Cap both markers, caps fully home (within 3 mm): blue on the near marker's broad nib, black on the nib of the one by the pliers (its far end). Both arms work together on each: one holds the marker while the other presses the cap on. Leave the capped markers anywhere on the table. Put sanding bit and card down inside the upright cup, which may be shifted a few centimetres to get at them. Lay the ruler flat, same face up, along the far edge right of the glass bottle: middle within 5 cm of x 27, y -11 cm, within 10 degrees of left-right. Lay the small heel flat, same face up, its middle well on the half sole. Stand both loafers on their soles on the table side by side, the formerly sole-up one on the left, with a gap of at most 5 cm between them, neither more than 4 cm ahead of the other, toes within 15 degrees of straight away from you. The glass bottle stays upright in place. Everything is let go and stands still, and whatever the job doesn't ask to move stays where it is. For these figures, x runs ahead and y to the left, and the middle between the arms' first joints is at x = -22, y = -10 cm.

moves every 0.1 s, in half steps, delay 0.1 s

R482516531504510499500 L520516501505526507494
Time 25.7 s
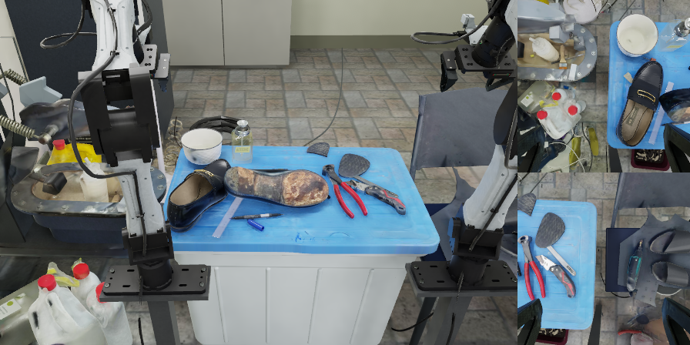C534 R610600477496588546600502505098 L434598473498589546600500503098

R467530563509522496500 L540530499510554513494
R431560586506524500500 L563554486510580520489
R413578600505528502500 L582558478513596523492
R403590601501528504495 L587564474514602525487
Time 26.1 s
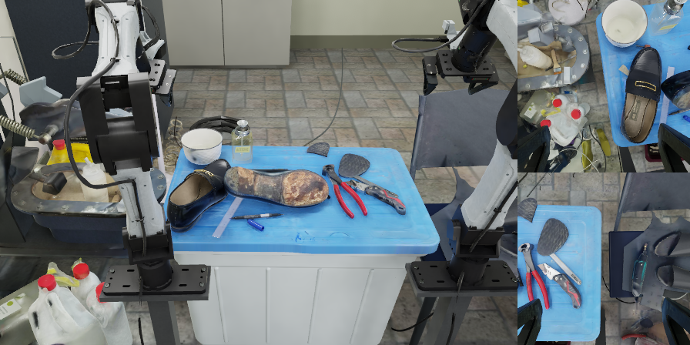C534 R601607484499589546600500502098 L440606471504589545598506480087

R401592598502530506495 L587568474512604525491
R402590593501530504495 L585570475512604525487
R402590589500528504500 L585572475512604523491
R401592587499526503500 L585572475513602523487
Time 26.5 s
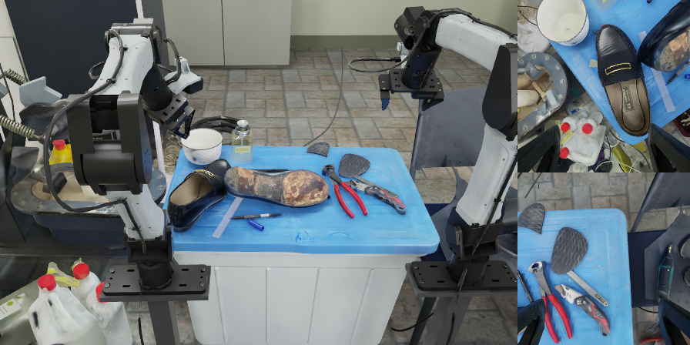C534 R583624497502591541600501494092 L453620465515590541574517435071

R400588585497526503500 L587570474513602521492
R398578590501526502500 L587570474513602521488
R396576591503526503500 L585572475512602519491
R398580584498524501494 L584574473512600519487
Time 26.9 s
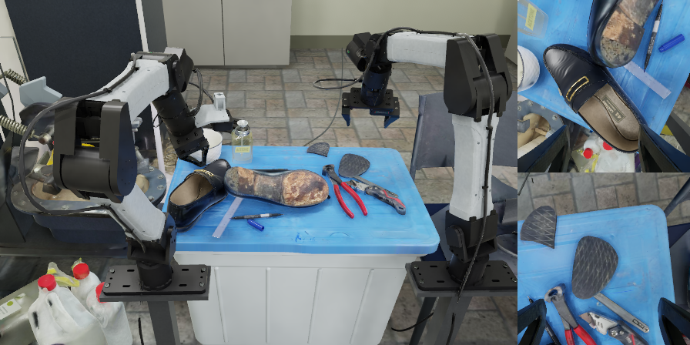C534 R566641510505594535599500486092 L466633460524592532529524407055

R402588574495522498494 L584578473510600520491
R414580565492520497495 L585580470508598520487
R427576549491518495500 L581582470508596520491
R447554539494514496500 L569576468506586519490
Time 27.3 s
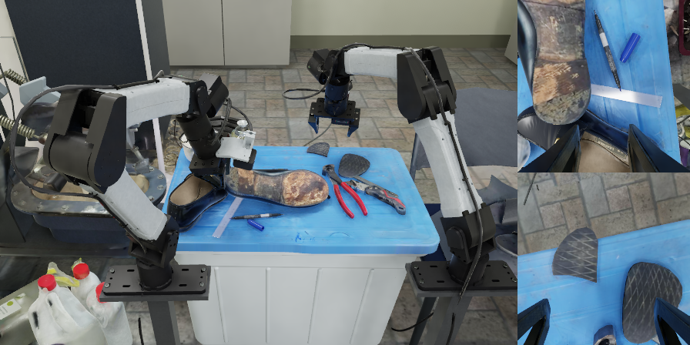C534 R548656524507594533598501478085 L480646454528594519476526407039

R461536531499510496500 L558570468503578518494
R485520510498506494500 L541552473500558515494
R499510498498506494500 L526540474498542512500
R508508488495504493500 L510522481498524505500
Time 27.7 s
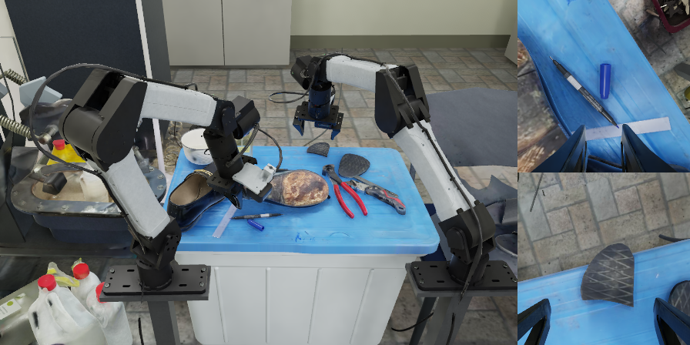C534 R540661531506594534597503474084 L490657449525596509441523423029

R507506491495502493500 L500514485497514503500
R505506491495502493500 L496510489495508504500
R505506491497502493500 L495508487495506504500
R503510492496502495500 L495508487495504504500
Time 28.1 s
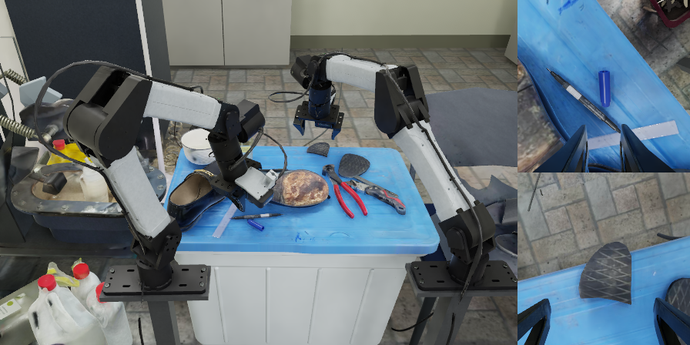C534 R541661531507594533596502474084 L492658449525597509435523427028

R503512492 L495506487494502502500
R502510495 L495506487494502502500
R501504497 L496506489
L498504490
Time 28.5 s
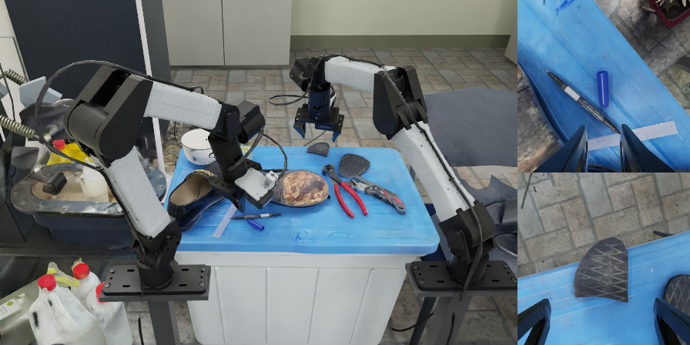C534 R541662529510595531596499473084 L491659449524597508435523428028

R499496503 L499502492
R498496501 L500502494
R498496501 L500502496
R498496501
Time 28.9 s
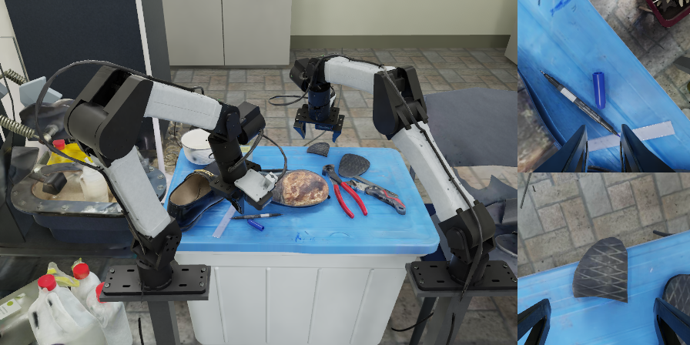C534 R542662529510595531596499473084 L491659448523597507434521428028

hold
hold
hold
hold
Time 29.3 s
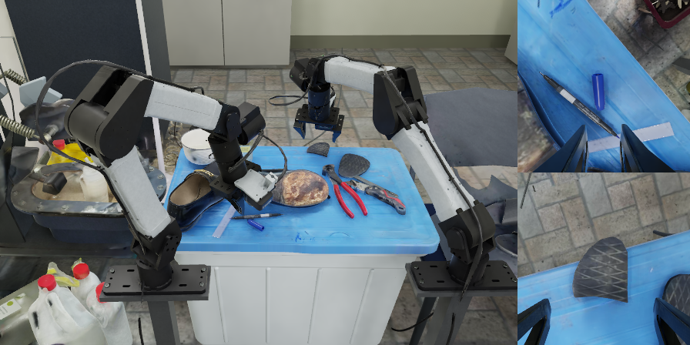C534 R541662529510595531596499473084 L491659448524597507434521428028

R498512512505500502500 L516514509503496497500
R496526521508500503500 L533530519509490494500
R501540519505500502500 L540542519507490495500
R505542517 L540544519509488494500
R507544512 L529536523509488494500
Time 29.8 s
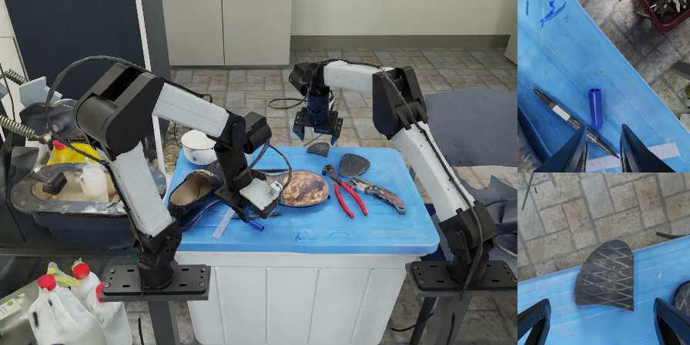C534 R541666530509594532596500473084 L494665446523597504434519427028

R508544510500500500500 L519532520507490497500
R507534506 L512526523506492498500
R504530505499500498500 L506522521506494500500
R504532499 L501514519506494500500
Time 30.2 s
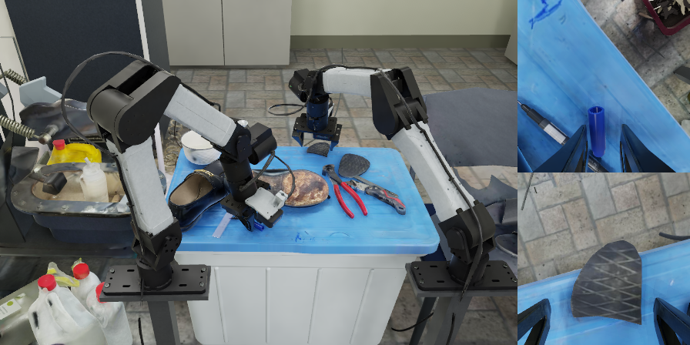C534 R541671531509594533596501473084 L496671446523597504436519426028

R504526499 L497510519506494500500
R506524500 L497504519506494500500
R508524499 L498506516504496500500
R507524497 L498506516504496500500
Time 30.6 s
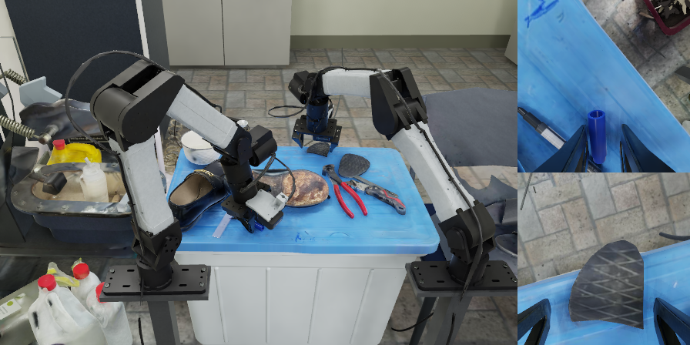C534 R541672531509594533596501473084 L496672447523597504436519426028

R508522499 L498506516504496500500
R506520500 L498506516504496500500
R506520500 L498506516504496500500
R506518498 L500506515507496501500
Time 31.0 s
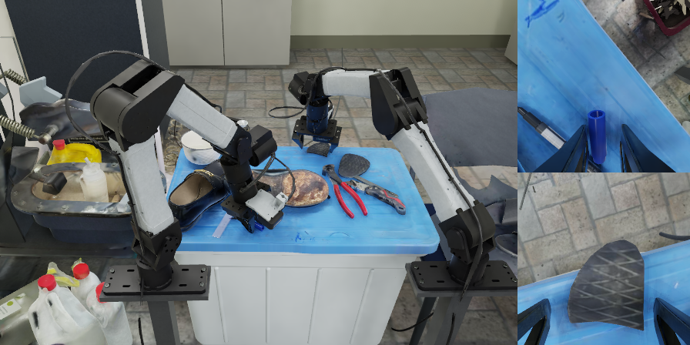C534 R541672531509594533596500473084 L496672447524597504436519426028

R506516498 L500504515507496501500
R506508498497500499460 L500506515507496501472
R506508498497498499460 L498506516507496501472
R505508496495498498460 L499502513505496502489
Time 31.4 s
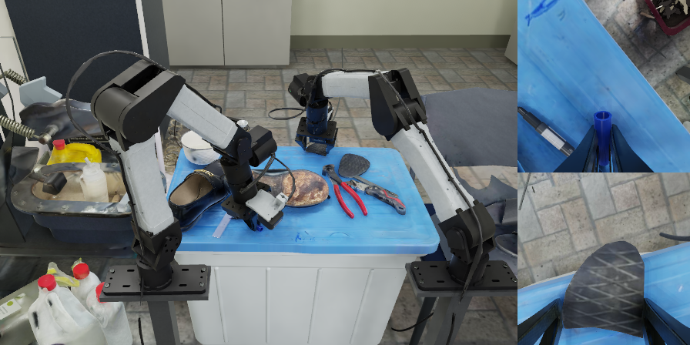C534 R541673531509594533596500473063 L497673447524597505436519426012

R504508494495498498460 L498502512504498500489
R502508495497498497460 L497502510503498501489
R500508496497498499460 L499502509
R504480490495498498490 L483476496500496506490
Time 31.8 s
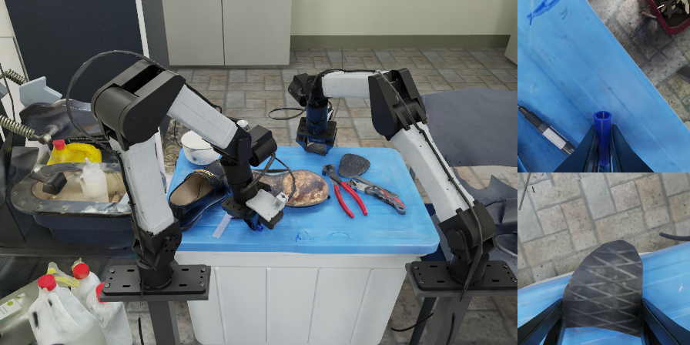C534 R541673531509594533596500473060 L497673447524597505436520426012

R510452483491498495490 L469450482496496510490
R526412507493462499490 L429408494525478507490
R538374535498426505490 L395372507553460503490
R565362543512404513490 L369354512573446494490
R584348542526396517490 L355364504575442494490
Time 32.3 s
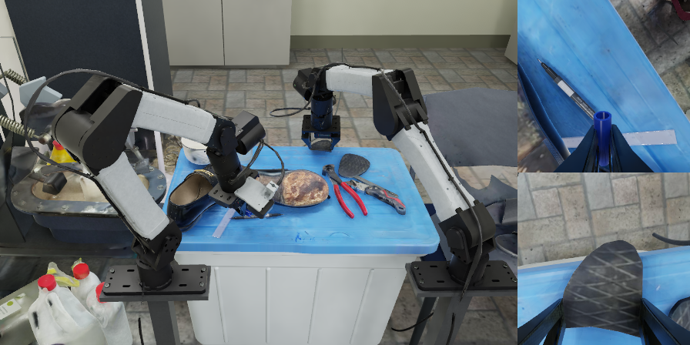C534 R545669531506596526600496492060 L488658448523594526445535424012

R587378485530398516490 L368388499564446492490
R567402452535402516490 L388400500556452488490
R531448421529416512490 L419426498541464490490
R495480418524428512490 L445444498529474491490
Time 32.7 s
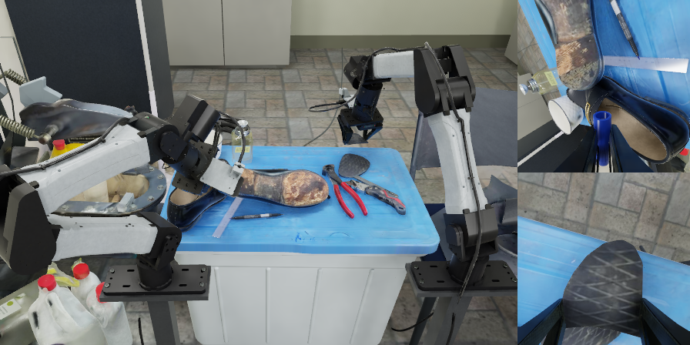C534 R567662523493597523595500532060 L470638449522574564468567433012

R478488440520448512490 L469464497517484493490
R478484457517464510490 L482474499510492494490
R475462493520478512490 L491478499507496495490
R473446513522486513490 L496480500506496493490
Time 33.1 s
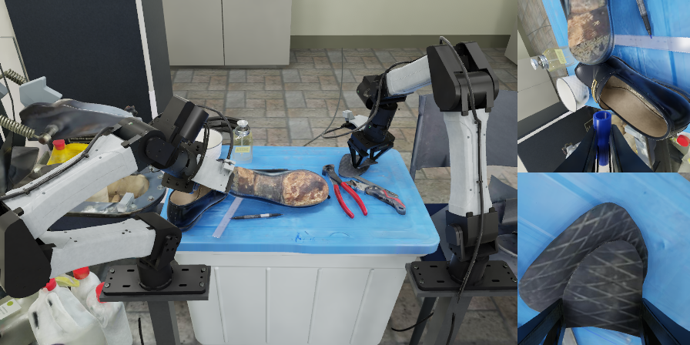C534 R570670507488598517584501553060 L465635448517569571474572436012

R471438525523490514490 L497480499506498493490
R473440524521494515490 L497480499506498493490
R475440519520494513490 L497480499506498493490
R479448517517496510490 L500482500505500496490
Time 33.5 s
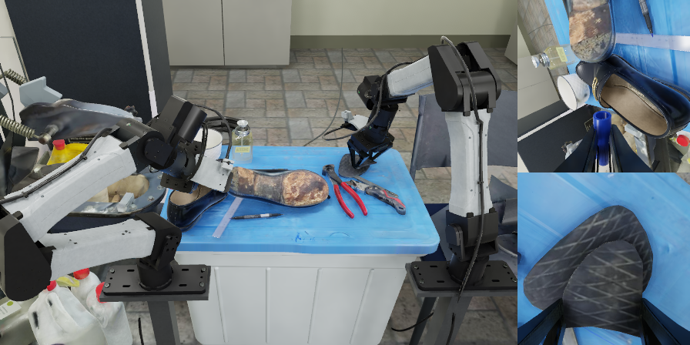C534 R569668508485597520582501557060 L465635448517568571475573436012

R487466510511498506490 L501486502
R493488503 L501492502
hold
hold
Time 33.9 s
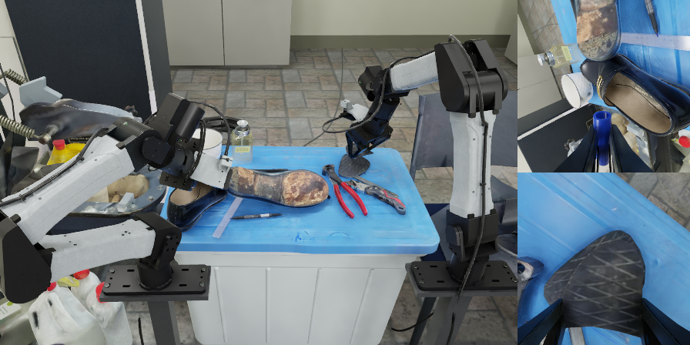C534 R566662510481594526581500558060 L465633448518567572476574438012

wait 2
R499516503503502501490
R498528505505502502490
R499538503
R498540501503500501490
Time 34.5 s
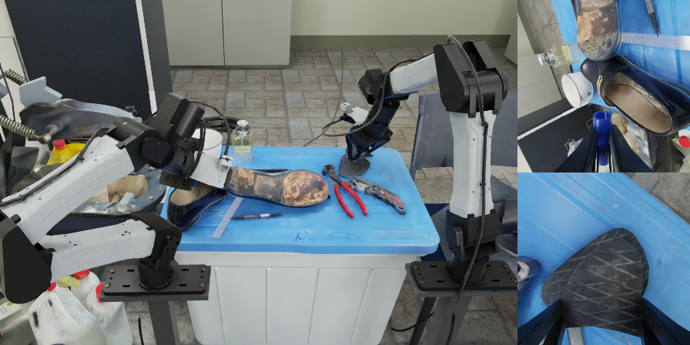C534 R566665509480594527581500558060 L465633448518566573477575438012

R500534500500500500490
R500534500
R499530498496502500490
R500530496493502499490
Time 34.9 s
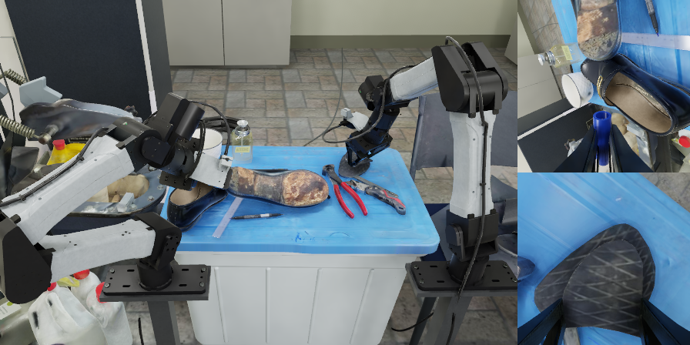C534 R567668509480594528581500558060 L465633448518566573477575438012

R501526497493502499490
R501526497
R501522497496502500524
R501522497496502500524
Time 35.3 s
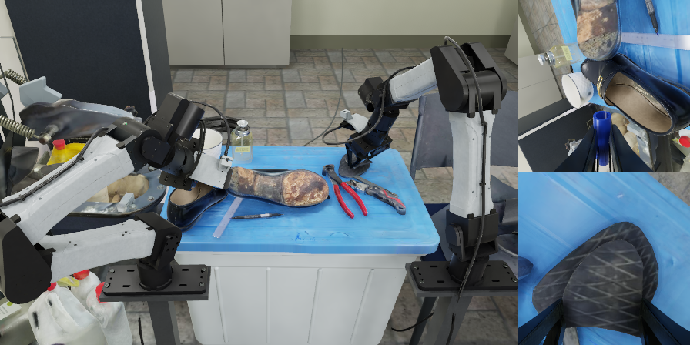C534 R566669509480594528581500558061 L465633448518566573476575438012

R501522497496502500521
R501520497
R501520497
R501514497
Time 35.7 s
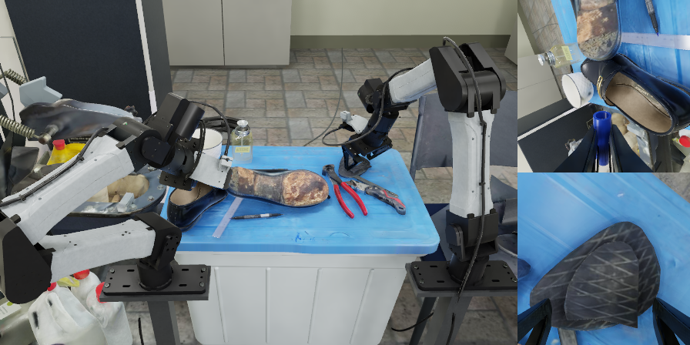C534 R566670509480594527581500558083 L465633448518566573476575438012

R502506499
hold
R503484490495500498500
R507468480490500497500
R501438471490492496500
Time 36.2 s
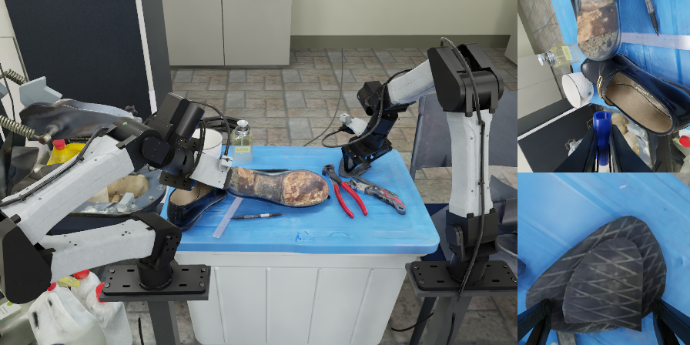C534 R567672507481595525582501558083 L465633448518566573476575438012

R494404470494486496500
R473358465505468496489
R455328458512454497489
R429330453519446499485
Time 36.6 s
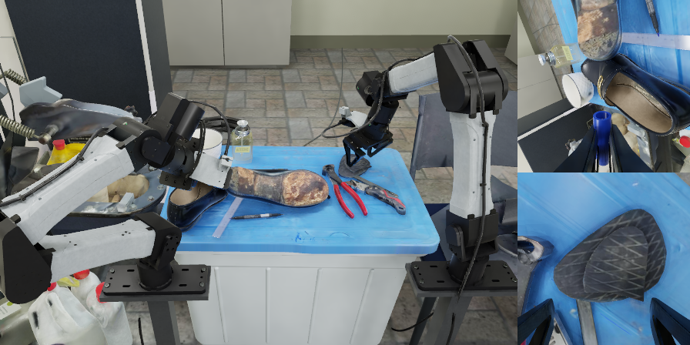C534 R565661504481596521577502563076 L465633448518566573476575438012

R416348447523444499491
R405402424520444496487
R396440408517446493491
R391464395516446491487
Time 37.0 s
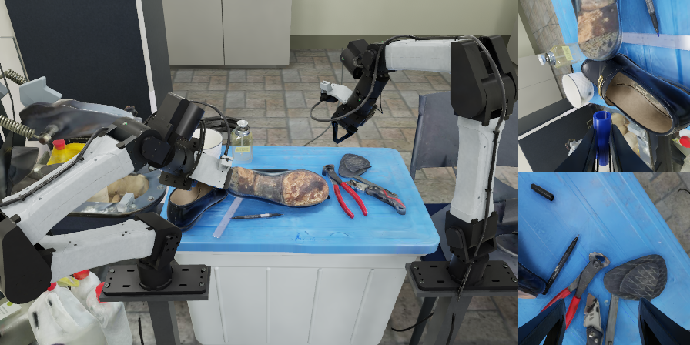C534 R548641496473593525557494582058 L465633448518566573476575438012

R392478390515448490491
R392484392517448489486
R391480399520450492491
R388486409522452496488
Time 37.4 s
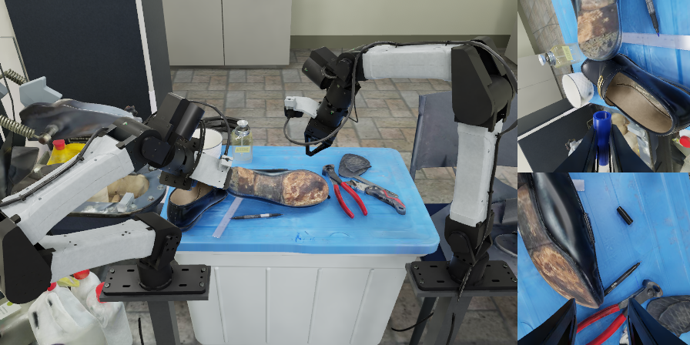C534 R527640477469593520529489595041 L465633448518566573476575438012

R384492419523454499492
R387528444524458506490
R389558460523464510494
R420584472519470505493
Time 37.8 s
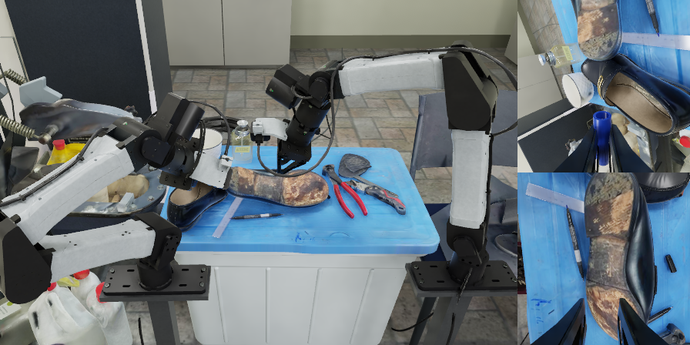C534 R508643460465592517503482598027 L465633448518566573476575438012

R445600475515476500500
R468582480512482497500
R480558487509486496500
R485522500509492501500
